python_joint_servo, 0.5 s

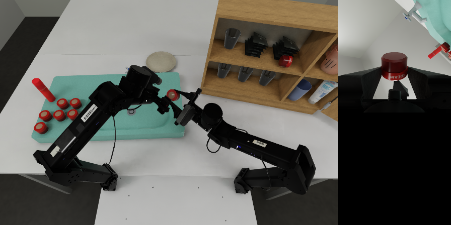R joints 49 72 46 29 2 -44, 276 18 235, 67 74 7, -51 52 -69, 47. L joints -41 77 97 -61 3 2, 244 56 278, 52 -56 -65, 73 69 -1, 68. Camera -193 29 837, 54 1 -84, 1 -100 0
right.servo_j([0.850, 1.263, 0.801, 0.513, 0.034, -0.772])
right.gripper.move(0.047)
left.servo_j([-0.723, 1.337, 1.697, -1.073, 0.056, 0.029])
left.gripper.move(0.068)

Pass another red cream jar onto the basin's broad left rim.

right.servo_j([0.851, 1.263, 0.801, 0.514, 0.034, -0.771])
right.gripper.move(0.035)
left.servo_j([-0.718, 1.399, 1.610, -0.925, 0.061, 0.032])
